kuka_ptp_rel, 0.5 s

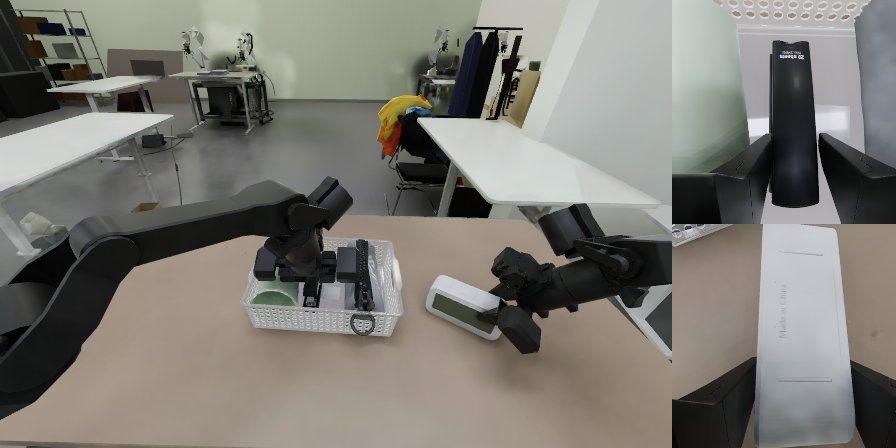R joints 9 99 56 -19 -24 -41, 373 -277 53, 36 47 -81, 82 -57 4, 44. L joints -43 143 130 -56 -13 -36, 443 49 59, 41 -8 -91, -8 -100 5, 29. Camera 33 13 468, 83 -2 -56, -1 -100 1

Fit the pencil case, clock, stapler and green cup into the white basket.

R: PTP_REL {A1 2.26, A2 -4.27, A3 3.73, A4 -8.70, A5 -0.04, A6 -2.19}
R: GRIP(22.1)
L: PTP_REL {A1 -0.39, A2 -3.50, A3 0.86, A4 -4.41, A5 -0.13, A6 -0.22}
L: GRIP(32.6)
